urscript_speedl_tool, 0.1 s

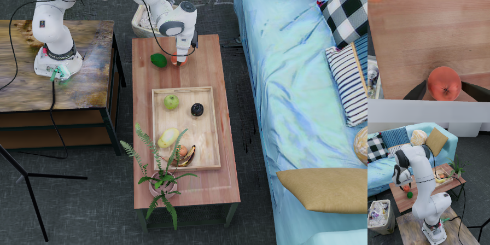R -14 1647 1207, -11 99 -7, -4 -7 -100, 79. Camera 1685, 0 89 46, 100 0 0

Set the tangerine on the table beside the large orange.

speedl(in_tool([0.004, 0.001, -0.070, 0.00, 0.00, 0.00]), a=5)
rq_move(0)
